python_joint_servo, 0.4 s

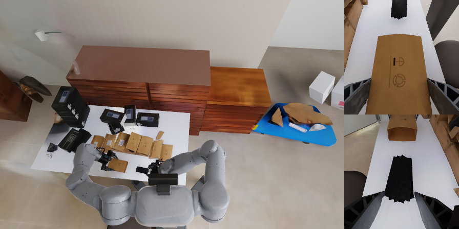R joints -21 -77 -42 -90 74 0 -12, 277 148 18, 14 69 -71, 98 -20 -1, 47. L joints 54 -33 -30 -45 -14 -40 -75, 326 384 23, -11 -55 -83, -98 20 -1, 75. Camera -111 -40 1357, 54 1 -84, -1 -100 -1
right.servo_j([-0.371, -1.338, -0.728, -1.571, 1.294, 0.006, -0.214])
right.gripper.move(0.047)
left.servo_j([0.938, -0.580, -0.522, -0.789, -0.244, -0.693, -1.314])
left.gripper.move(0.075)

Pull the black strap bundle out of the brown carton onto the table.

right.servo_j([-0.368, -1.319, -0.737, -1.583, 1.284, -0.005, -0.216])
right.gripper.move(0.037)
left.gripper.move(0.064)
